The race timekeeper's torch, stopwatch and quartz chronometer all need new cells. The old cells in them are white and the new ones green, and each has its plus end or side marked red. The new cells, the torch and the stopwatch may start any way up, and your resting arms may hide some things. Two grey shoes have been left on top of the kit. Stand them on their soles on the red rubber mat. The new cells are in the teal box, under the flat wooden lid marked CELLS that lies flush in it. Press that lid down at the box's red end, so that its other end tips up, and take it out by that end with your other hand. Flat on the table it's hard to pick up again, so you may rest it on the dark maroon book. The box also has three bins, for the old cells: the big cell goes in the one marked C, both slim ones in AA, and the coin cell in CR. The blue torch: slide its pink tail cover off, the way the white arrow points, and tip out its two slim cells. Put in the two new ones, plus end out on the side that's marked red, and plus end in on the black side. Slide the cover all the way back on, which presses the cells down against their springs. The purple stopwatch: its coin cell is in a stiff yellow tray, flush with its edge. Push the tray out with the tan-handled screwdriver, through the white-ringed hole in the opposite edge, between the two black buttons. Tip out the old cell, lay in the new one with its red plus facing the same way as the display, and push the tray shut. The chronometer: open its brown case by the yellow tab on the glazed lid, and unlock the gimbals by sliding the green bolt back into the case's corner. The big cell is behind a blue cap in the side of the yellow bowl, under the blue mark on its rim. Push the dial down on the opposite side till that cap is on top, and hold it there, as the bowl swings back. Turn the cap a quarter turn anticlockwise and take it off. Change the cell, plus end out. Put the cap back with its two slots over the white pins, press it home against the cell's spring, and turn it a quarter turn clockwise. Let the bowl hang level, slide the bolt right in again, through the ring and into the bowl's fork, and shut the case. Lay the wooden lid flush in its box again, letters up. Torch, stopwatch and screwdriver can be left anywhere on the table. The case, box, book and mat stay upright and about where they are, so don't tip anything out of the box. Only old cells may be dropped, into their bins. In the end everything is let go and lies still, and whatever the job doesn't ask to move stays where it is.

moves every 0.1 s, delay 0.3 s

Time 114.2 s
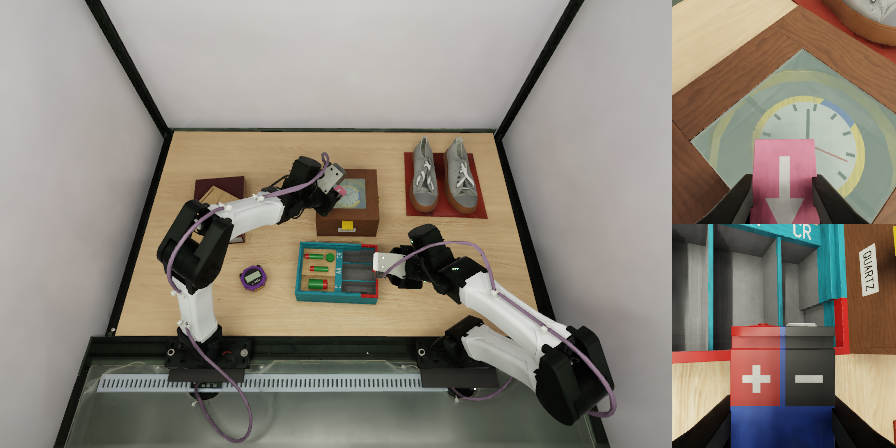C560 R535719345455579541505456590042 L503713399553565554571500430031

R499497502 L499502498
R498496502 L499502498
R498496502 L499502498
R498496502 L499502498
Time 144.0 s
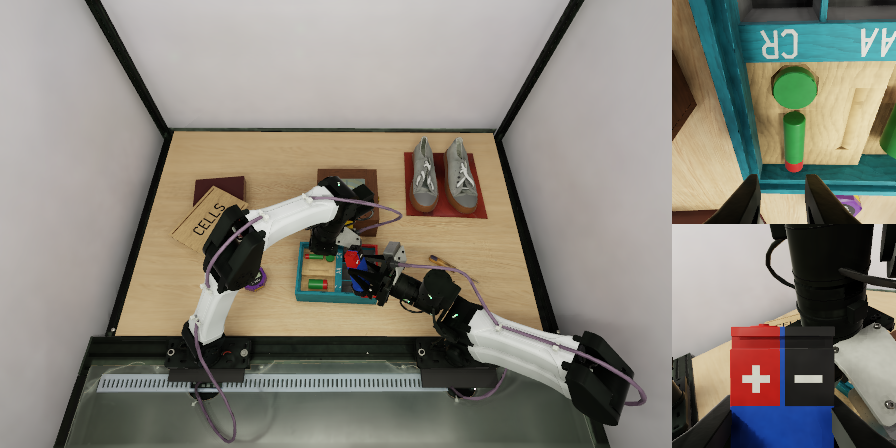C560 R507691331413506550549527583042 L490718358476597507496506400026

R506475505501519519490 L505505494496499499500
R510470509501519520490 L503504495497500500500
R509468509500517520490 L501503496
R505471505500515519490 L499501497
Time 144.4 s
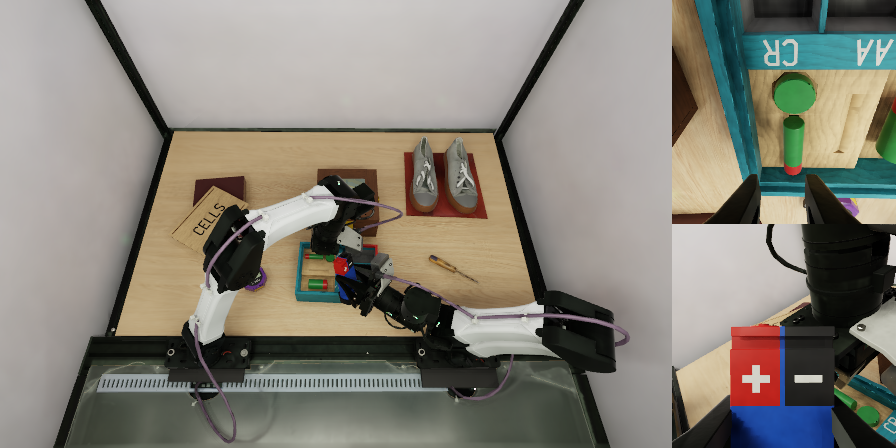C560 R504693331421505561560529575042 L492718358478597505497505400026

R501472500499512518490 L499500499
R501473501499512518490 L498500499
R502474501499512518490 L498500500
R504478502499510516490 L498500500
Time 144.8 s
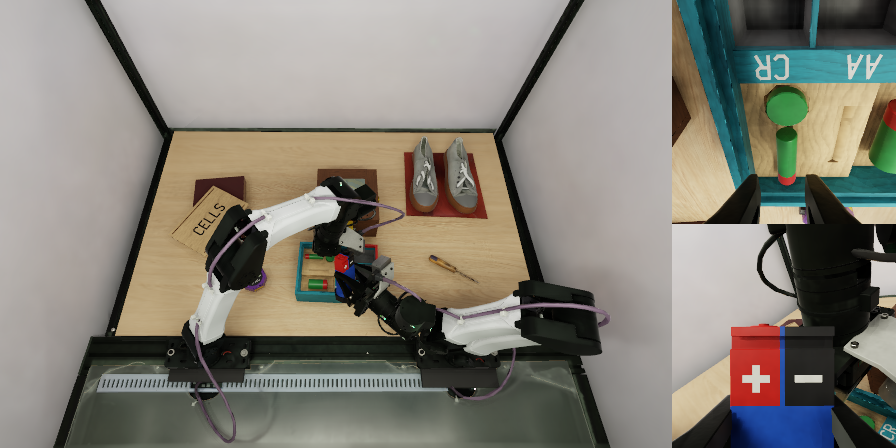C560 R504691332429499571566534567042 L492719357478598504497503400026

R506481502499508514490
R508482502499505512490
R507484501499504510490
R505487500500502509490
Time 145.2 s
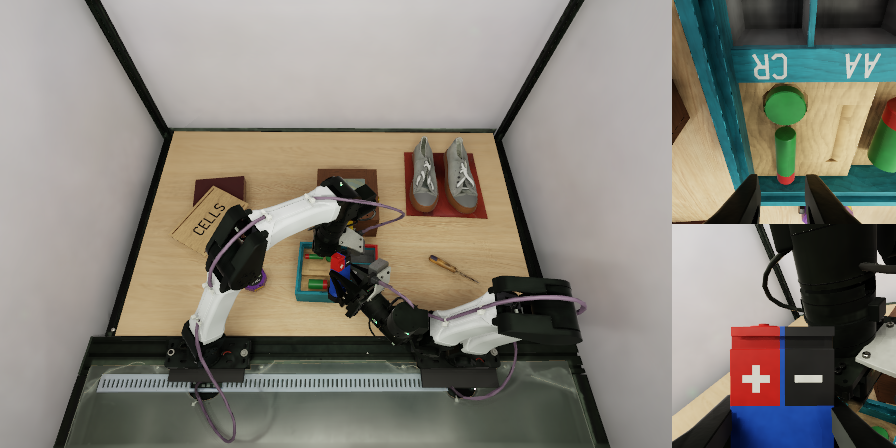C560 R503688332435495576569538562042 L492719357478597503497503400026

R505487499500502508490
R504488499500501508490
R503493499500500505490
R502496500500500503490
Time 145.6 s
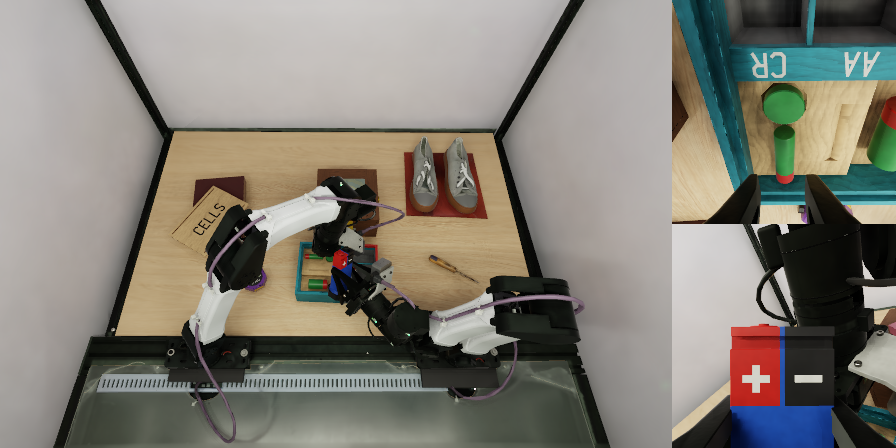C560 R504686333437492577568541560042 L492719357478597503497503400026

hold
hold
R500503500
R500503500
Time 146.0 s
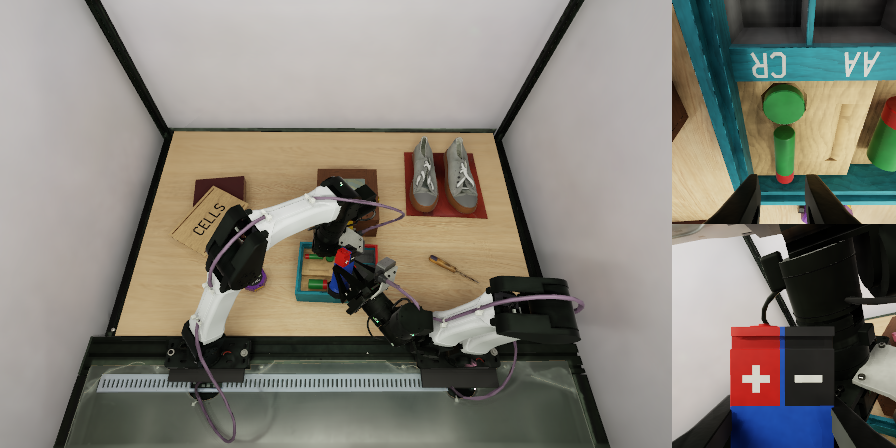C560 R504683333438488578567545559042 L492719357478597503497503400026

R500503500
R500503500
R500503500
R500503500
R500503500
R500503500
R500503500
R500503500
R500503500
R500503500
R500503500
R500503500
R500502500
R500502500 L499507500
L498513500
L498518500
L498517499
L499516500
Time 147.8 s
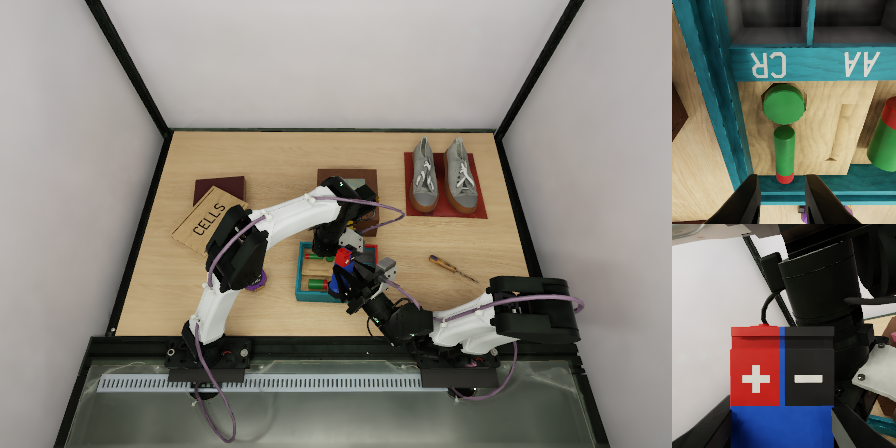C560 R504683333438489578567545559042 L492720357478597503497503400026

L499515500
L499516500
L498516499
L499515500
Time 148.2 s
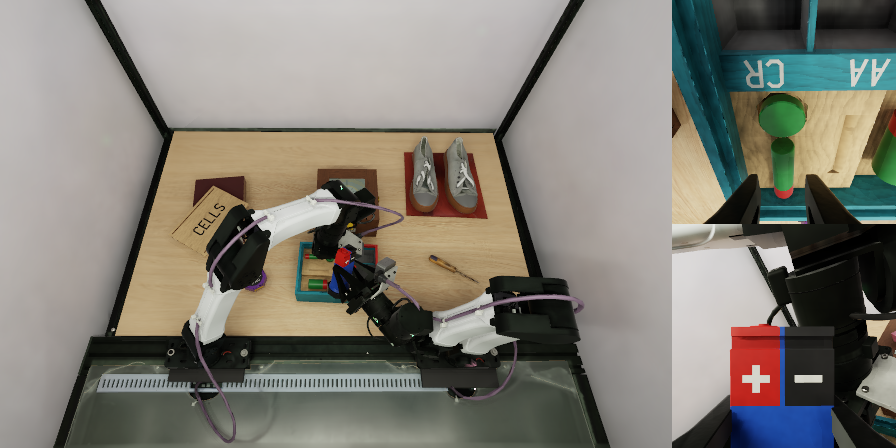C560 R504684333438489578567545559042 L492723357478597503497502400026

L498516500
L498513500
L498510500
L499507500
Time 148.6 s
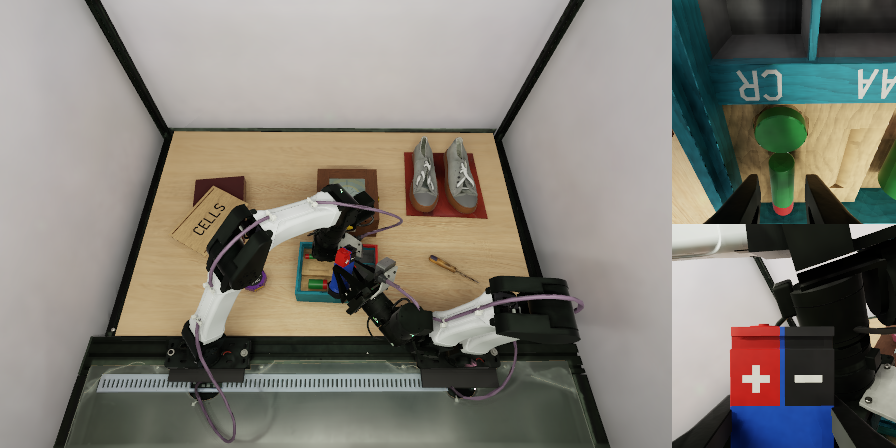C560 R504684333438489578567545559042 L492726356478597503497502400026

L498506500
L498506499
L498505499
L499503500
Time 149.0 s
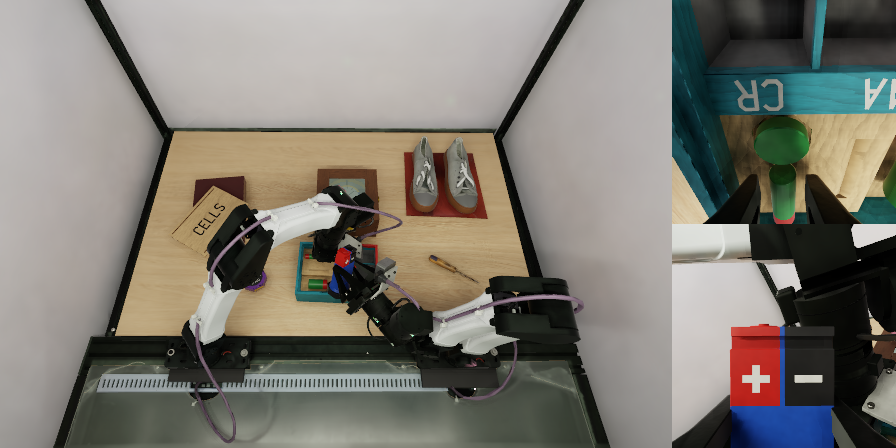C560 R504684333438489578567545559042 L492727357478598503497503400026

hold
hold
hold
hold
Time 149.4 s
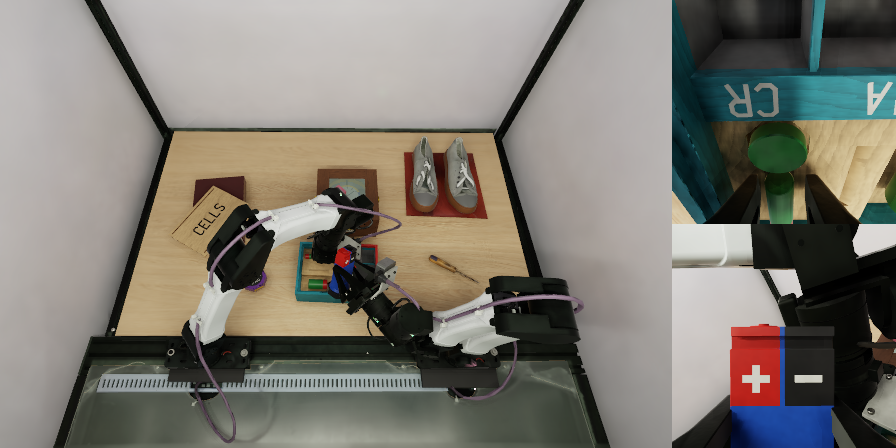C560 R504684333438489578567545559042 L491728356478597503497502400026

hold
L499500500499500500474
L499500500500500500474
L499500500499500500487
L499500500500500500488
